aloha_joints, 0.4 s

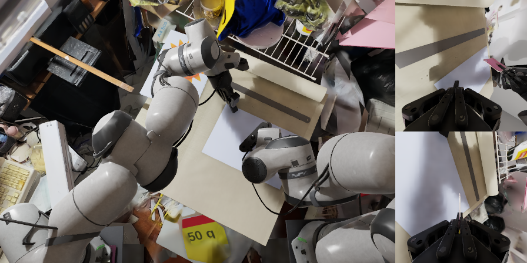R joints 21 -5 14 -166 -71 143 59, 314 -289 79, 39 -45 -80, 51 -62 59, 3. L joints 124 -66 -144 -65 -71 92 45, 477 -136 40, -54 -39 -75, -60 -45 66, 0. Camera 3 14 1207, 32 -1 -95, -3 -100 0
[2.165, -1.158, -2.510, -1.142, -1.239, 1.608, 0.782, 0.00, 0.358, -0.084, 0.240, -2.900, -1.231, 2.492, 1.022, 0.03]

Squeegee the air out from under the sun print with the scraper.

[2.164, -1.159, -2.506, -1.144, -1.242, 1.608, 0.782, 0.00, 0.373, -0.072, 0.231, -2.889, -1.226, 2.473, 1.020, 0.00]
